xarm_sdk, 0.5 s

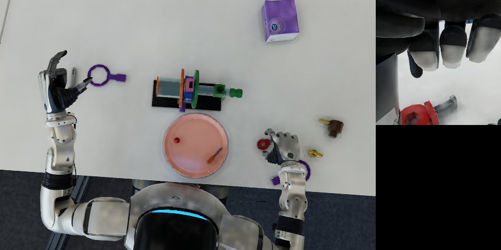R 213 -235 40, 6 26 -96, -100 -3 -6, 46, tips -16 -67 127, -15 -127 125, -1 -82 78, 13 -84 74, 29 -88 66. L 306 268 258, 76 -65 4, 53 66 53, 62, tips 15 50 136, 14 129 135, 20 80 83, 32 82 74, 44 86 63. Camera 132 -11 899, 12 2 -99, 13 -99 0
right.set_servo_cartesian([213.5, -235.0, 40.3, -176.2, 14.9, -87.5])
right.set_gripper_position(456)
right.move_thumb(-16.1, -67.2, 126.6)
right.move_index(-15.5, -127.1, 125.0)
right.move_middle(-1.3, -82.3, 77.8)
right.move_ring(13.1, -84.4, 73.6)
right.move_little(28.5, -88.4, 66.3)
left.set_servo_cartesian([306.4, 268.2, 258.0, 85.5, 57.6, 45.8])
left.set_gripper_position(617)
left.move_thumb(14.9, 50.3, 135.9)
left.move_index(13.9, 128.9, 134.8)
left.move_middle(19.5, 80.1, 82.6)
left.move_ring(32.1, 82.4, 74.2)
left.move_little(44.3, 85.8, 63.2)

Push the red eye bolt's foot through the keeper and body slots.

right.set_servo_cartesian([209.7, -236.8, 31.0, -178.7, 12.6, -87.7])
right.set_gripper_position(433)
right.move_thumb(-15.9, -67.8, 126.5)
right.move_index(-15.6, -127.7, 125.0)
right.move_ring(13.1, -84.4, 73.4)
left.set_servo_cartesian([305.0, 279.3, 266.2, 86.6, 55.6, 49.7])
left.set_gripper_position(649)
left.move_thumb(14.9, 50.4, 135.9)
left.move_index(14.2, 128.0, 134.8)
left.move_middle(19.5, 80.1, 82.5)
